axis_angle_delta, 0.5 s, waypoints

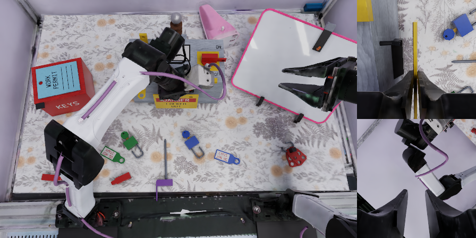R 251 -196 433, 52 70 -48, -71 4 -71, 26. L 333 18 166, -3 -50 -87, -100 4 2, 4. Camera 22 27 893, 31 -1 -95, -3 -100 0

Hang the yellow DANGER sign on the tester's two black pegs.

right position: 0.0 0.0 0.0; gripper: 2.5
left position: 0.6 0.0 -0.2; rotation: 0.47 -0.88 0.01 0.9; gripper: 0.0
